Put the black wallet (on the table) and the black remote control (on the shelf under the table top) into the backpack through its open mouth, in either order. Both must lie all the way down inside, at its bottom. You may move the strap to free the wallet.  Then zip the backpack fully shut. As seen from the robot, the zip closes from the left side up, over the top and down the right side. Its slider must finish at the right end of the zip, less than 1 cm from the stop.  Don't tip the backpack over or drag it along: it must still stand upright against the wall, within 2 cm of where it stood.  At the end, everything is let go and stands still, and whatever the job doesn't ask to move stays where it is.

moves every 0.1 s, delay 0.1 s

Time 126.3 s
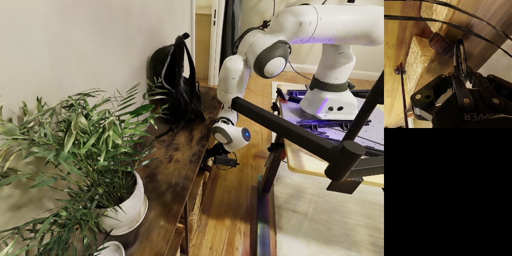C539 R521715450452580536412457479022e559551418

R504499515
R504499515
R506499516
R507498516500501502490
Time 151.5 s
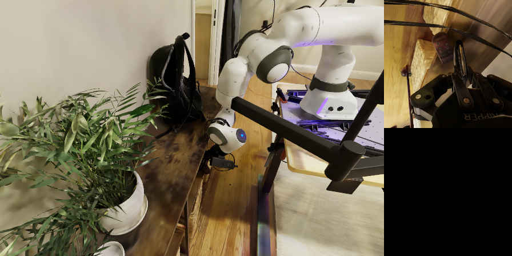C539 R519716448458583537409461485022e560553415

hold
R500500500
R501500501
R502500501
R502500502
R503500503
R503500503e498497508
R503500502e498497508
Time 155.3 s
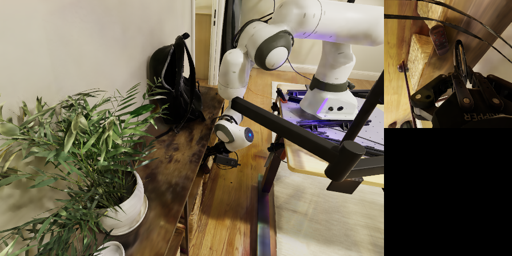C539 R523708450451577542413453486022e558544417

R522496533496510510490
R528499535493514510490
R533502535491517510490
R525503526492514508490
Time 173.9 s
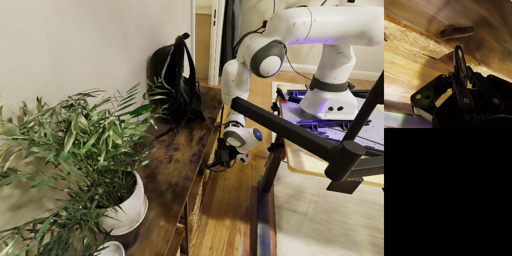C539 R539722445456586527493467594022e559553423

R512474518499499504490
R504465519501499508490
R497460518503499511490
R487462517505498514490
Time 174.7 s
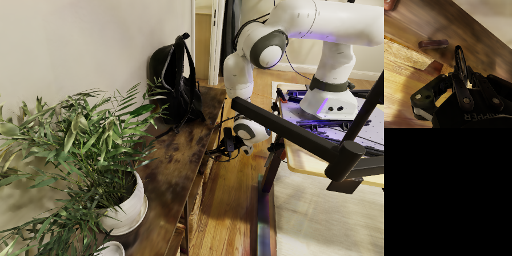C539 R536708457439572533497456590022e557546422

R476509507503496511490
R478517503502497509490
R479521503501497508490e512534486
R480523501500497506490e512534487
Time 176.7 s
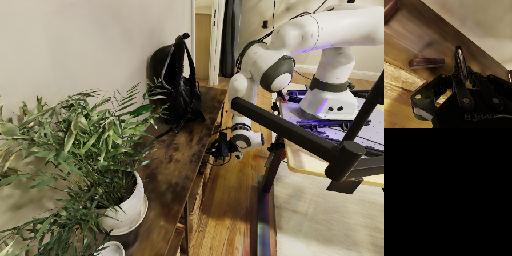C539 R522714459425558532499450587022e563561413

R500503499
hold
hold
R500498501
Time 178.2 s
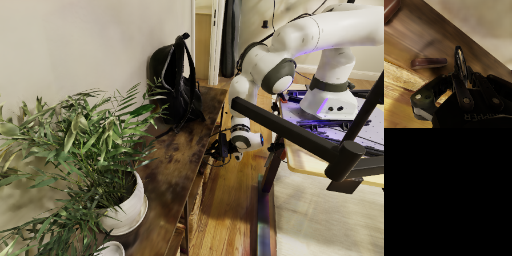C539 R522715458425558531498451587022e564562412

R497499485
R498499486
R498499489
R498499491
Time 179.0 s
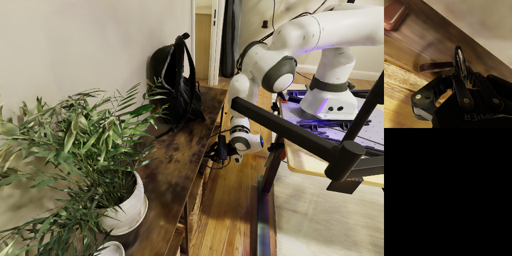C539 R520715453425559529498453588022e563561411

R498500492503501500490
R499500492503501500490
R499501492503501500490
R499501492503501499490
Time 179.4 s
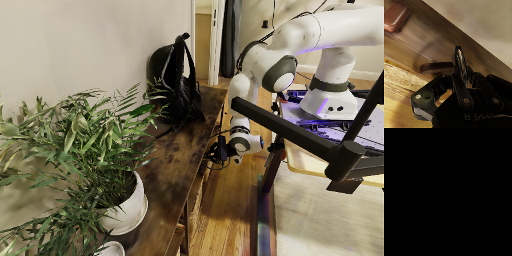C539 R520715451424559529498453588022e563560411

R499501491503501499490
R499501491503501500490
R498500491503501500490
R499501491503501500490
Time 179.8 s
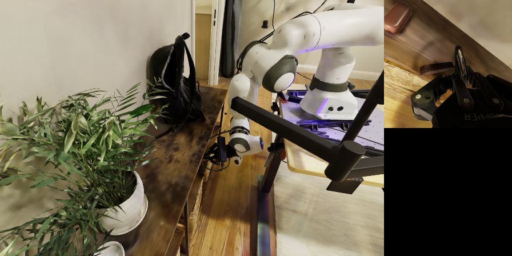C539 R519715449425559529497453588022e563560411

R499501494503501500490
R500501495503501500490
R501501497503501500490
R501501498503501500490
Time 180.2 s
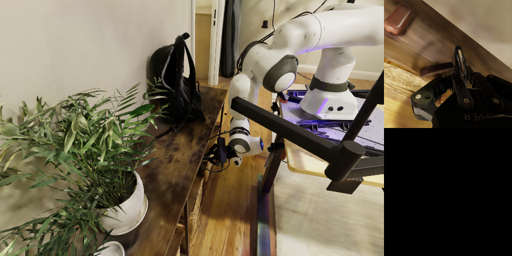C539 R519715448424559529497453588022e563560410

R501501498503501500490
R501501498503501500490
R501501498
hold
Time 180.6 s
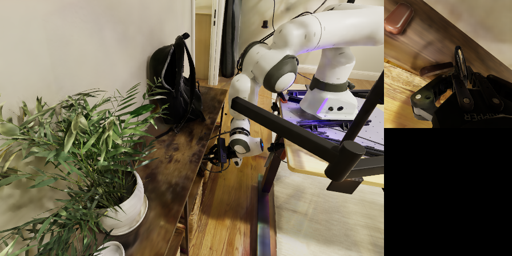C539 R519715448425558530498452588022e564560410

hold
hold
R500502502
R500502502
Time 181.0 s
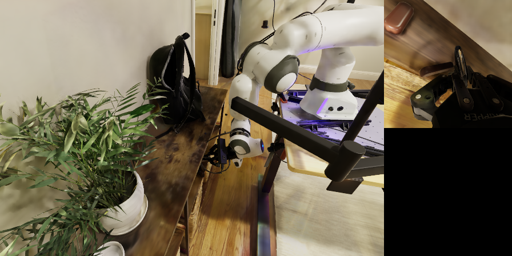C539 R519715447425558531498451587022e564560409

R500502502
R499501500
R499501498
R498500496500500499490
R498500495
R498500493
R498500492
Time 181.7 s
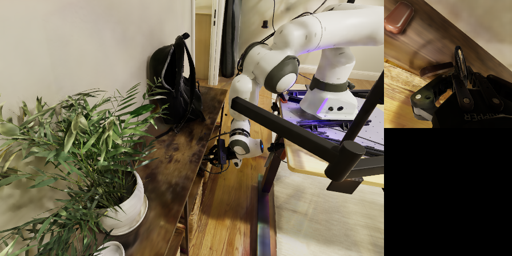C539 R518715447425558532498450587022e564560409

R498499491
R498499490499500499490
R498499490
R498498490
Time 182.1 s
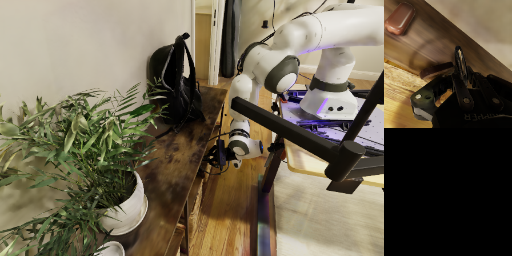C539 R518715445425558531498451587022e564560409

R498497490
R499497490
R499497492
R500497493
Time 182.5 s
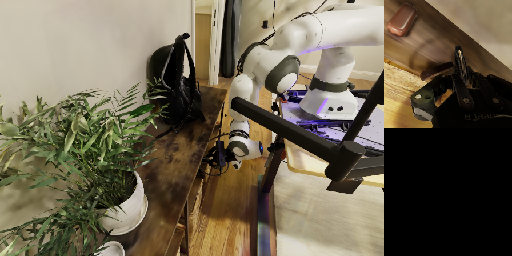C539 R517716444425558531498451587022e564560408

R500497495
R500497496
R500497496
R500497496
R500497496
R500497497
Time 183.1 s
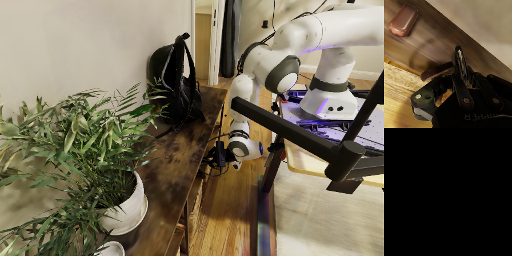C539 R517716443425559531498451587022e564560408

R501497498
R501497500
R502497501
R502498502
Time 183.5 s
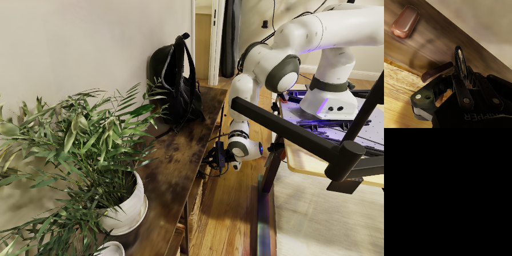C539 R517715442426559531498451587022e564560408

R502498502
R501498501
hold
hold
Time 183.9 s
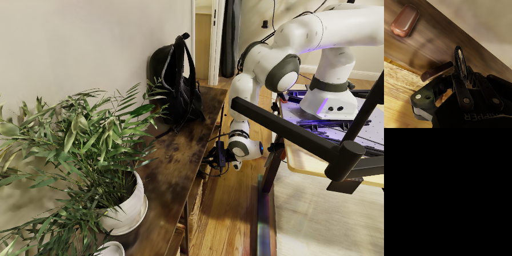C539 R517715442426559531497451587022e564559408

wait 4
R499500499
R499500497
R498500495
R497500494
R497500493
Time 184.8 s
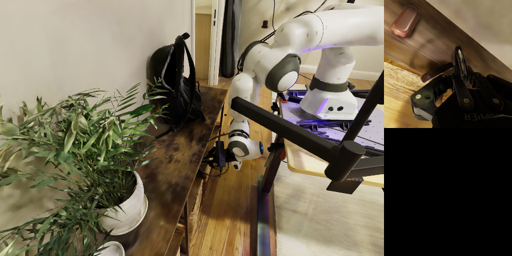C539 R517715442426559531497451587022e564559408

R497501493
R497501493
R497501493
R497502492
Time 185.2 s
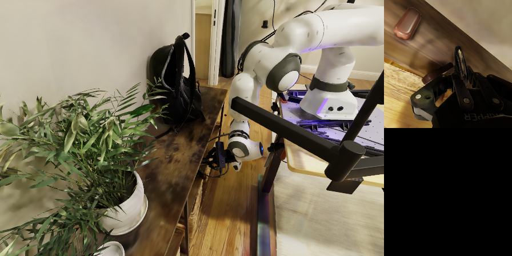C539 R516714440426559531497451587022e564559407

R497502492
R497503492e499500504
R497503493e499501505
R497503493
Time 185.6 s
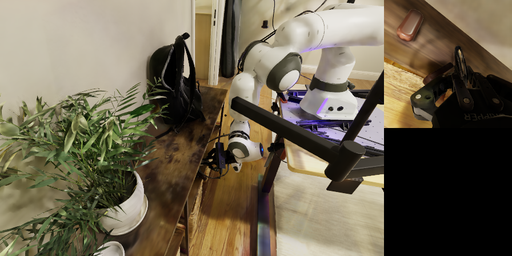C539 R516714438426559531497451587022e564558406

R496503494
R497503495
R498503496
R498503498
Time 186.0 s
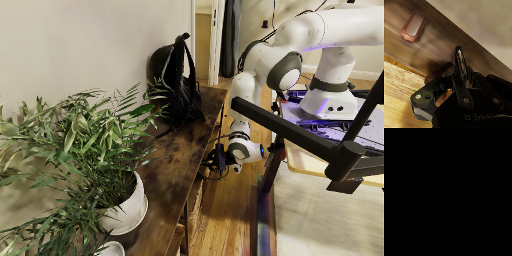C539 R516714435426560530497451587022e564558406

R498503500
R497502501
R497502502
R497502502
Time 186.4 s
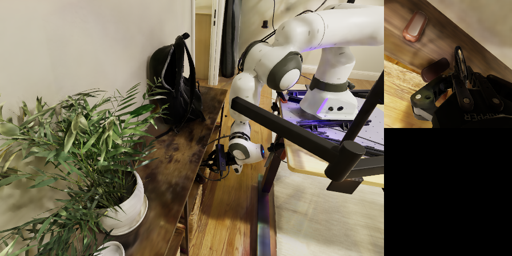C539 R516714435426560530497451587022e564558406

R497503502
R498503502
R499503502
R500503501
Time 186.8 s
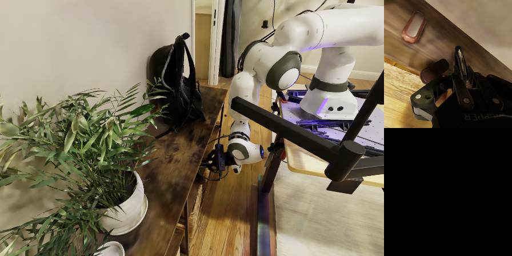C539 R515714435426559531498451587022e564558407

R501503500
R501503499
R501502499
hold
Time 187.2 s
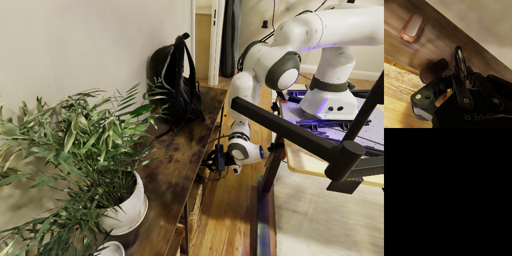C539 R516715436426559531498451587022e564558408

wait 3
R499496500498501499490
R498492500497501499490
R496486501495503499490
R495481501492504499490
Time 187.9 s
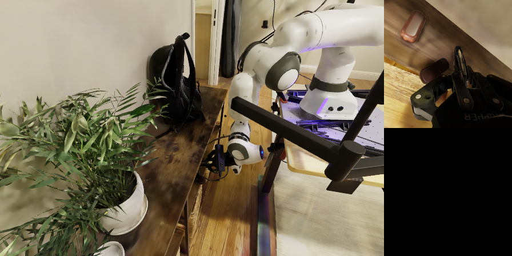C539 R515715435426559531498451587022e563558408

R494479496487507500490
R496480491483510501490
R498484483479512502490
R499489477477514503490
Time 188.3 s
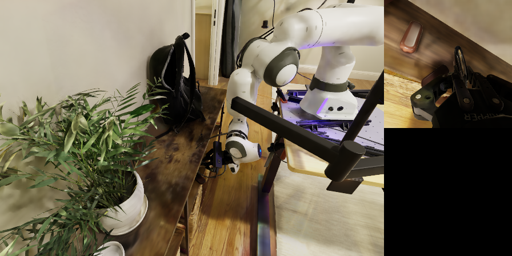C539 R512711434425559531506460591022e562555409

R500492474475514503490
R500494473475515504490e495486504
R499495473474515505490e496488502
R498495472474515505490
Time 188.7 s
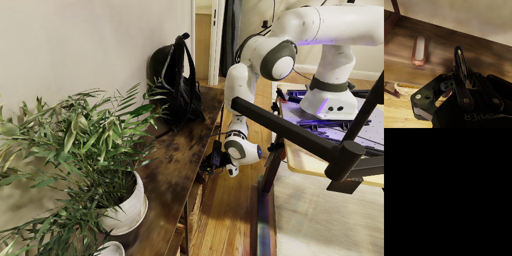C539 R510710427426561529522481596022e561553411

R498499470475514505490
R497503469477513506490
R499509475483509505490e503508496
R501514480489505504490e507515492
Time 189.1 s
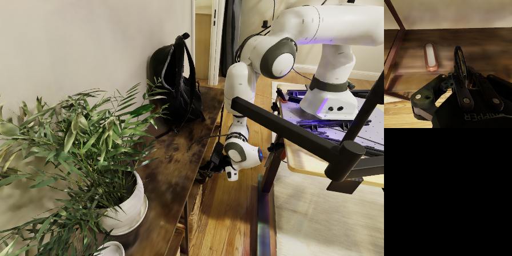C539 R510710419426562526536503593022e561552411

R503517487494502503490
R505519491496501502490
R504517494497500502490
R503514496
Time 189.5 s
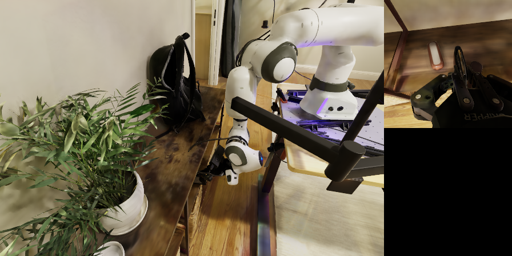C539 R510714416426562525538508592022e562556410

R502510499
R502506501e506507488
R503503502e505503487
R503502504
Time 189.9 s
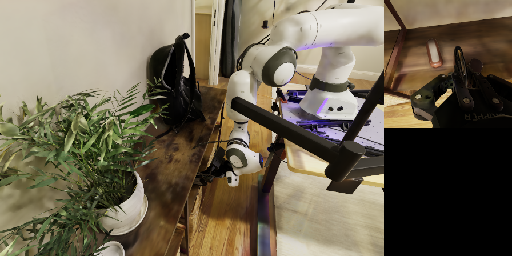C539 R511716416425562525538509592022e563559410

R504501504
R504501505
R505500506
R506500507
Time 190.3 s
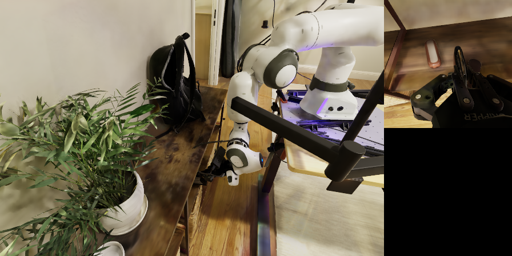C539 R511717418425561525538509592022e563559409

R507500508
R508500508e503498488
R508499508e503497487
R508498507
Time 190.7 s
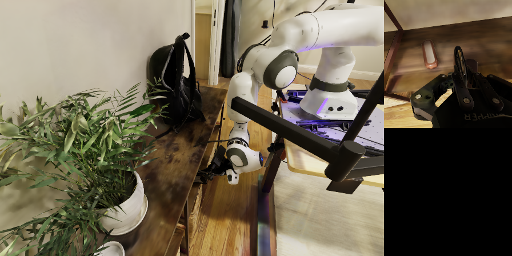C539 R512717421425561525539509592022e564560409

R509498507
R509498507
R509498508
R509498509
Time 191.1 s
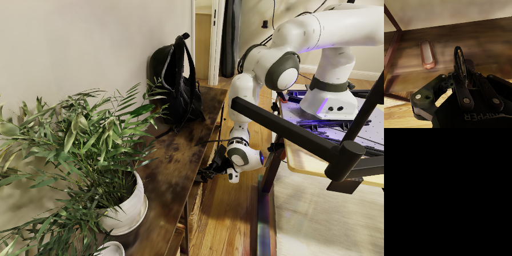C539 R513717423425561525538510592022e564560408

R509498509
R510498510
R510498510e502496490
R510498510e502496489
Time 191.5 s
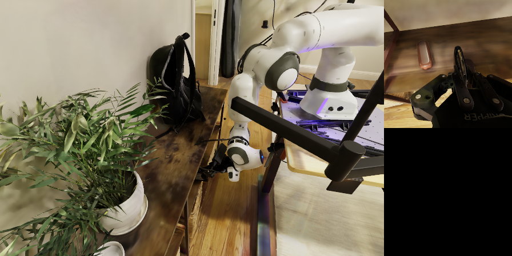C539 R513717425425561526539509592022e564560408

R510498509
R509498508
R509498507
R509498508
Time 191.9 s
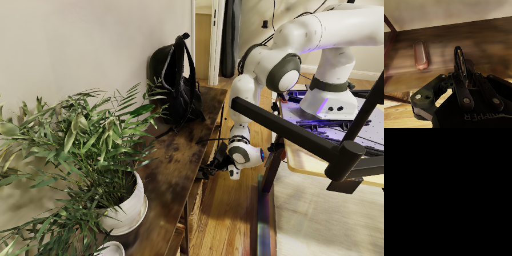C539 R515717428425560526539509592022e564560407

R509498509
R509497510
R510497511
R510497511
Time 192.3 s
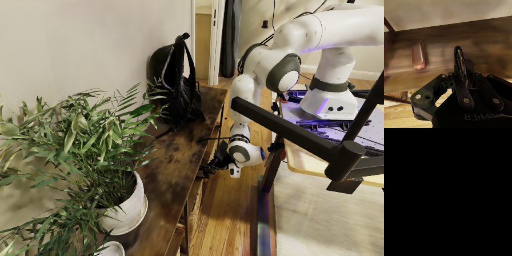C539 R516717431425561526539509592022e564560407

R510497511e502497491
R509497511e502497491
R509497510
R509497509
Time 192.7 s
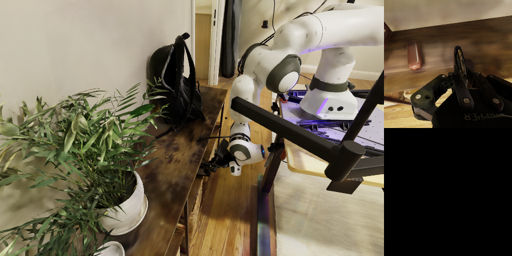C539 R518717434425561526539509591022e564560407

R508497508
R509497510
R509497511
R509497511
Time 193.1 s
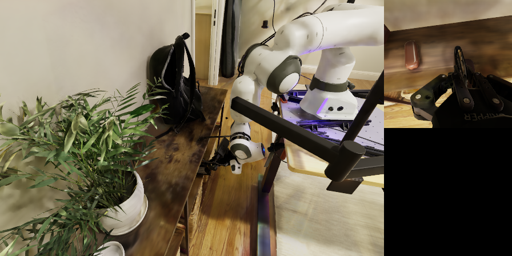C539 R519717437425561526539509592022e565561407

R509497511
R509497512e502499493
R508497511e502499492
R508497511
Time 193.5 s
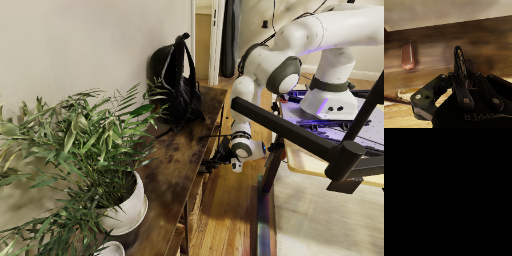C539 R520717440425561526539509592022e565561407

R507497508
R507497507
R507497508
R507497508
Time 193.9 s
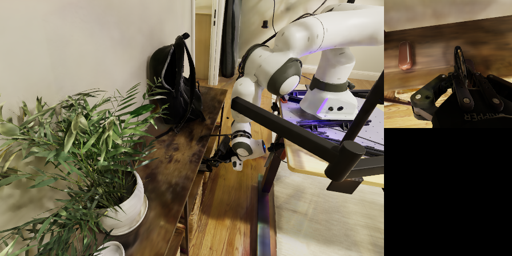C539 R521717443425561526539509592022e565562407

R506497506
R506497504
R505497502
R504497502
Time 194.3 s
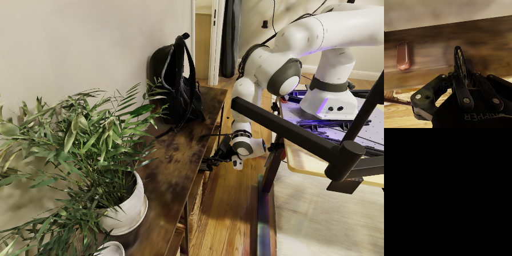C539 R522717444425561526539509592022e565562407

R504497502
R504497502
R504497501
R503497500
R502497499
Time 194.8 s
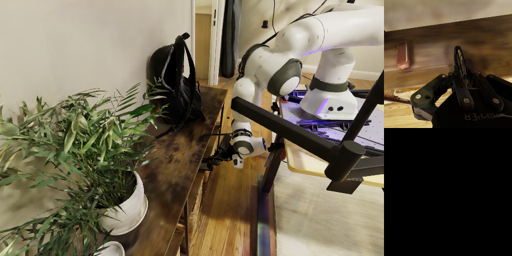C539 R523717445425561524538511592022e565562407

R500498498
R499498498
R498498498
R498498499
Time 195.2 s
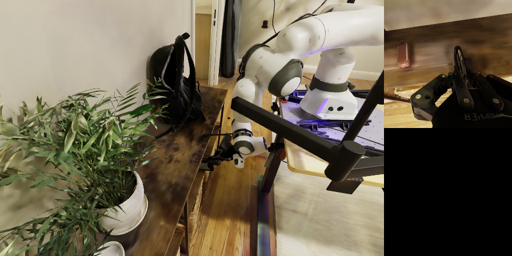C539 R523717444425562523538511592022e565562406

R498498499
hold
hold
hold
hold
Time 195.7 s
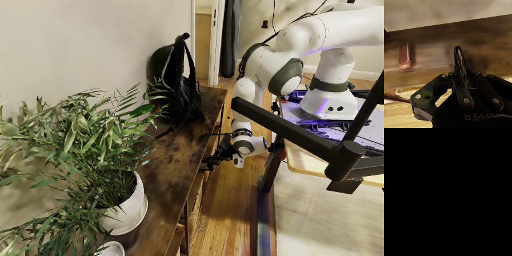C539 R523717444425562523538511592022e565561406

hold
R501501502
R501501505
R502501507500501501490
R502501509
R502501512499501502490
R502501514
R501502514498504503490
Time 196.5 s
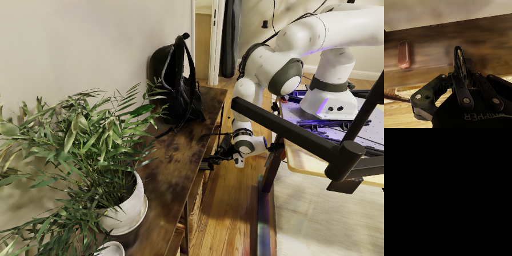C539 R524716445425562523538511592022e565561406

R501502513497508503490e501506504
R500503511497511504490e501506505
R499503510498513504490
R499504509498515504490
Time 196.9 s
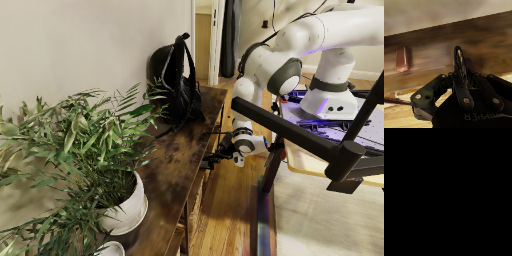C539 R524716447425561525542515589022e565561407

R498505508498515504490
R497505509498516504490
R497505510499516504490
R497505510499517504490
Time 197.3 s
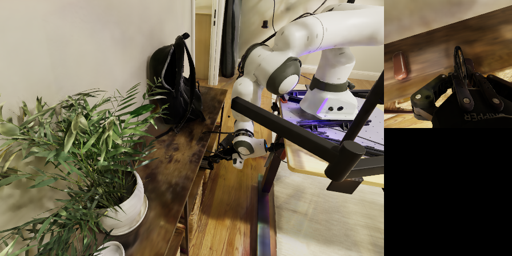C539 R524716448427559533553519582022e564561408

R498505510499516504490e496505521
R498505509500516503490e496505523
R499505510500516503490
R498504512501516503490
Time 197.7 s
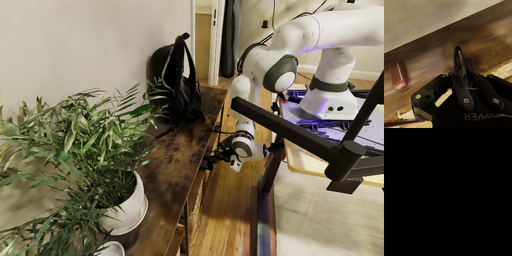C539 R524717448429558540562524575022e564561411

R498504511501516503490
R499504510502516503490
R500504508502516503490
R501504508502515503490
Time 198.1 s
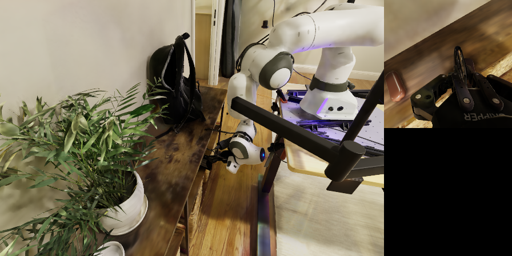C539 R524717449434557549572527564022e563561415

R501505508502515503490
R502506509502515503490
R502507510502516503490
R503508509503512502490
